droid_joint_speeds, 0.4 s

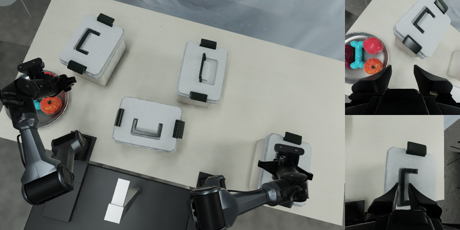R joints -89 64 -42 16 52 -74, 153 -466 174, 37 -23 -90, 2 -97 25, 22. L joints 37 54 -43 -19 65 13, 185 356 191, 46 1 -89, 49 -83 25, 54. Camera 3 -49 981, 24 0 -97, 29 -95 7

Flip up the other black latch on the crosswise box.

[0.00, 0.00, 0.00, 0.00, 0.00, 0.00, 0.78, -0.60, -0.69, 0.44, -0.56, 0.03, -0.07, 0.48]
